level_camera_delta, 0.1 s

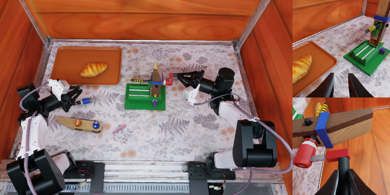R 167 734 502, -87 13 48, -5 -98 18, 14. L -263 746 434, 72 25 65, 67 0 -74, 16. Camera 957, 2 88 48, 100 -3 0

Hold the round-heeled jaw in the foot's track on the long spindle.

R500524499495500500486 L500500500500500500499
